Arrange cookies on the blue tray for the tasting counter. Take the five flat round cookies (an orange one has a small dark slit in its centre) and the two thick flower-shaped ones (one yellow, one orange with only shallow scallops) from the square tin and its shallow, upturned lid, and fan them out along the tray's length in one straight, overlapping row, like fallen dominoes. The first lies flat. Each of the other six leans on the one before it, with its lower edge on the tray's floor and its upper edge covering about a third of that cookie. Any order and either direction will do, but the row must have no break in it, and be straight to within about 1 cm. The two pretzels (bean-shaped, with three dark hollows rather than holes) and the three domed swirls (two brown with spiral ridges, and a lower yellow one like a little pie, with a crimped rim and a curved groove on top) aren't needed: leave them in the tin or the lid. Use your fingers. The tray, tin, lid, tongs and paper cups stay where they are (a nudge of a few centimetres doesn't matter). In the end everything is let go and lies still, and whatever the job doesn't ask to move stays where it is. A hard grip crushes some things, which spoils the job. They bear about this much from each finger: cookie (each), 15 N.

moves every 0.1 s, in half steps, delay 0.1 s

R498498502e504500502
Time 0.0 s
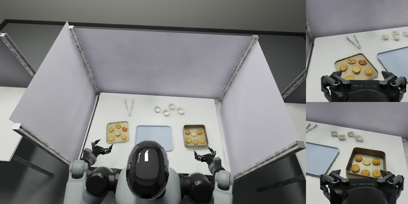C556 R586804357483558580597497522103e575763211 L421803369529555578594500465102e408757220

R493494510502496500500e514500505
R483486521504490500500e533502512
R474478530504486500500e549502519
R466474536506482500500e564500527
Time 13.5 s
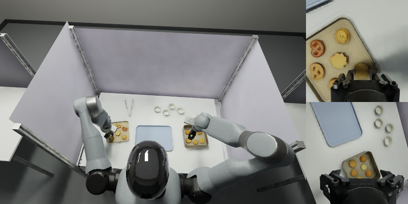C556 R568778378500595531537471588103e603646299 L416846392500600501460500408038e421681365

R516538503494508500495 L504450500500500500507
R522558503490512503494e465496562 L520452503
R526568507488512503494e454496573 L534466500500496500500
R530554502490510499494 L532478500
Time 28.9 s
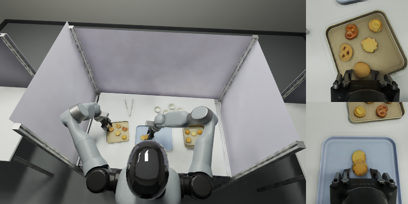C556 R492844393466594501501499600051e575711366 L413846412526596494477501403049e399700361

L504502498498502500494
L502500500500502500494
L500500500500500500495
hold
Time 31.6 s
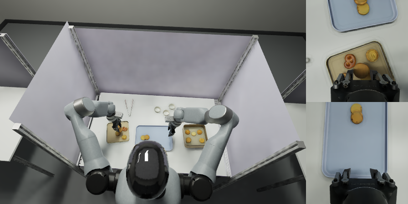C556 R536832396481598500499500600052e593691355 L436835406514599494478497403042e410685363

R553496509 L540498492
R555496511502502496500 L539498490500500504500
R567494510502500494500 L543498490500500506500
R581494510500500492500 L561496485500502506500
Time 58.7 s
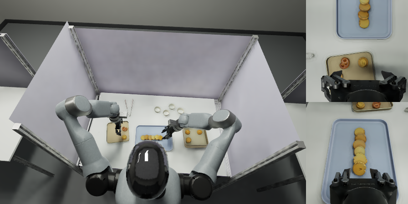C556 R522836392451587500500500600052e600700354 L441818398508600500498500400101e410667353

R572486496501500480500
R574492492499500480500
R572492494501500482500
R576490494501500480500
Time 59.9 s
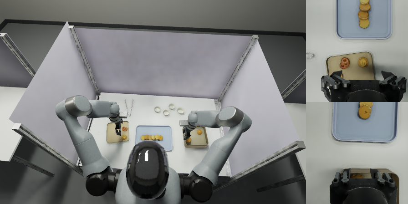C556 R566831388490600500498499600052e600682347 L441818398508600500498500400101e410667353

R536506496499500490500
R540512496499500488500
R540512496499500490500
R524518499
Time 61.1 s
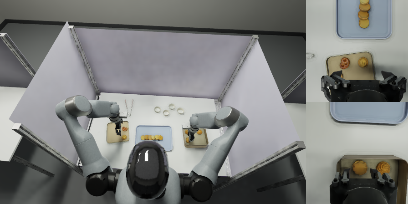C556 R576839387499600500497500600052e599686350 L441818398508600500498500400101e410667353

R504506502
R502502502
hold
hold
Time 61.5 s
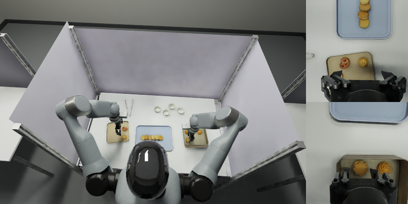C556 R576840387499600500497500600052e599687350 L441818398508600500498500400101e410667353

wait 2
R502510500
R504516500
R502516500
R502512502
R502512500
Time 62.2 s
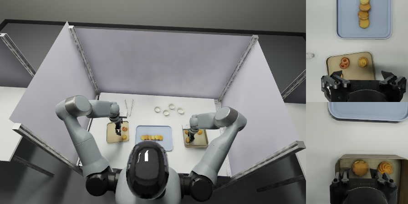C556 R577843387499600500497500600052e599689351 L441818398508600500498500400101e410667353

R500512500
R500512500
R500510502
R500506502502500500495
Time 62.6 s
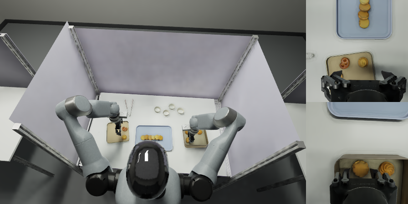C556 R577845387500600500497500600052e599690352 L441818398508600500498500400101e410667353

R498502502502500500495
R498502500500500500494
R498500498500500500494
R500500498500500500494
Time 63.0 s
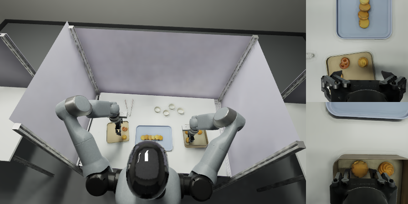C556 R577846387500600501497499600046e599691352 L441818398508600500498500400101e410667353

R500500500500500500494
hold
hold
R500466500500500500495
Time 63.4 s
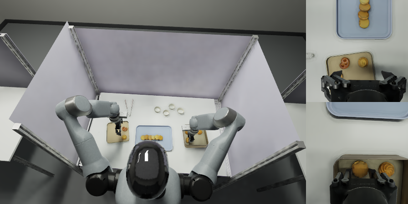C556 R577846387500600501497499600043e599691352 L441818398508600500498500400101e410667353

R500434500500500500507
R494420504
R490424501
R464450502498502508500
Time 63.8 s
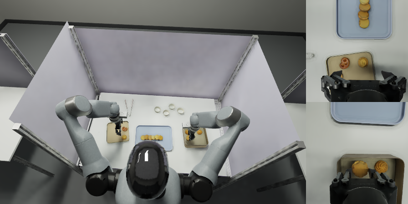C556 R576833388500600501497499600043e599683348 L441818398508600500498500400101e410667353

R440474505499502514500
R456492502501500510500
R452502503501500512500
R436508504499502516500
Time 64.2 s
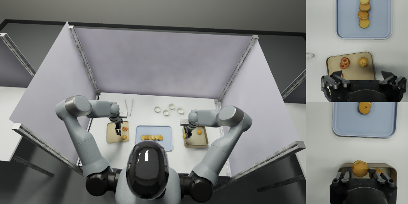C556 R567828389493600501498499600043e599680346 L441818398508600500498500400101e410667353

R426510506499502516500
R450506507501502510500
R450510505501500512500
R438516507501500516500
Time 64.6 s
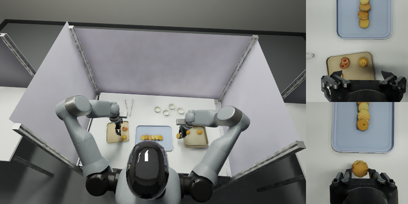C556 R554830389483599500499499600043e599683348 L441818398508600500498500400101e410667353

R432520506499502516500
R450514505499502510500
R458512504501500510500
R460512506501500510500
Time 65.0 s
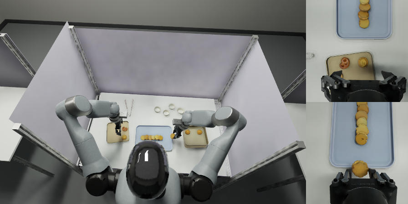C556 R543833390474596500500500600043e598688351 L441818398508600500498500400101e410667353

R466512504498502508500
R472510506500502506500
R476508503500500506500
R480506501
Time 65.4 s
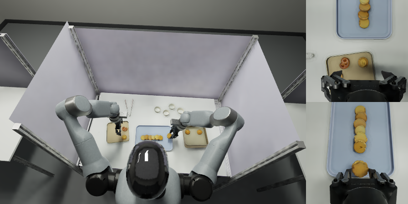C556 R537835391468595501501500600043e598692353 L441818398508600500498500400101e410667353

R484506503500500504500
R486504503
R488504501500500504500
R486504503
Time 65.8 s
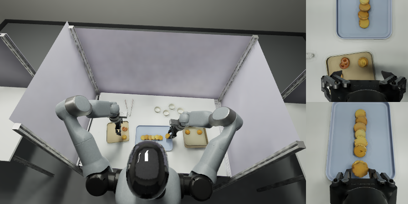C556 R533836391466594500500500600043e597693353 L441818398508600500498500400101e410667353

R488506503
R492504502500502502500
hold
hold
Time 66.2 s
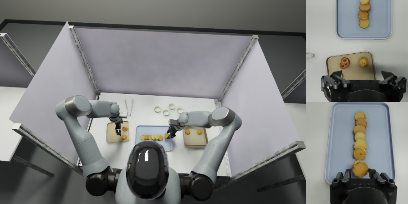C556 R531836391465594501501500600043e597695354 L441818398508600500498500400101e410667353

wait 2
R484512501
R468522500
R472530496
R482530499
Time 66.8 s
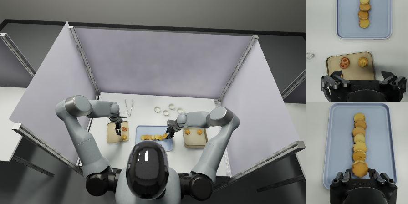C556 R528839392464593501501499600043e595697356 L441818398508600500498500400101e410667353

R494524500
R496516500
R498508500500498500514
R498502500500498500513
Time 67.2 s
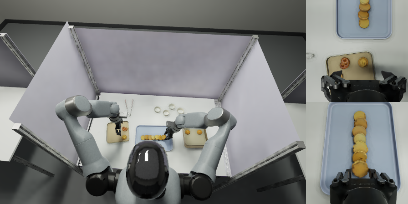C556 R527843392464593501502500600044e593700357 L441818398508600500498500400101e410667353

R500500500500500500509
R500500498
hold
hold
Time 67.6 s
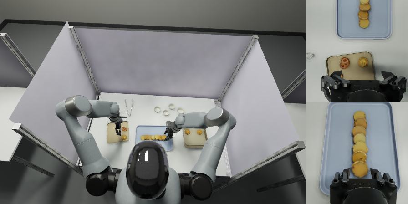C556 R527843392464593501501499600054e594700357 L441818398508600500498500400101e410667353

hold
R508474500
R514446499
R540430502500500500515
R562432497500500500515
R582434495500500498530
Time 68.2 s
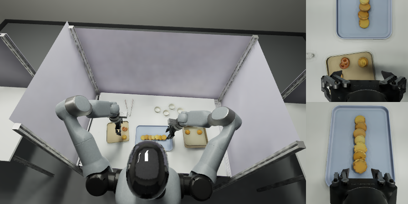C556 R531833392464593500501500600062e598693353 L441818398508600500498500400101e410667353

R590432493500500500523
R582440497502502500527
R572450498500502500517
R536472496500500500510
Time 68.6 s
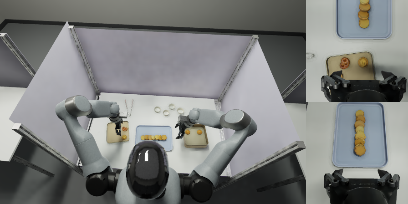C556 R548820390464593500500500600095e607683343 L441818398508600500498500400101e410667353

R514492501
hold
hold
hold
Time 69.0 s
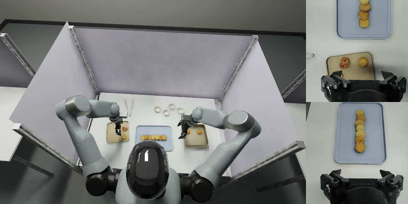C556 R550818390464593501501499600101e609681340 L441818398508600500498500400101e410667353

hold
hold
hold
hold
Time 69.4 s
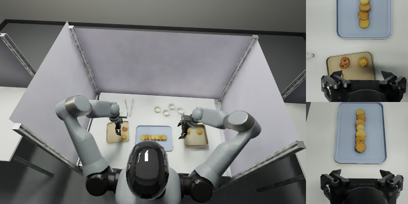C556 R551818390464593501501500600101e609681340 L441818398508600500498500400101e410667353

hold
hold
hold
hold
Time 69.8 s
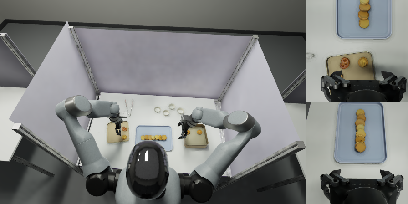C556 R551818390464593501501499600101e609681340 L441818398508600500498500400101e410667353

hold
hold
hold
hold
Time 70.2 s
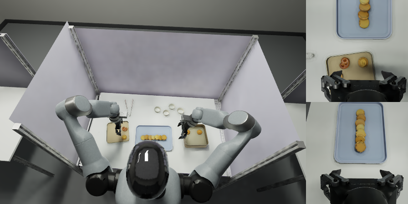C556 R551818390464593501501499600101e609681340 L441818398508600500498500400101e410667353

done
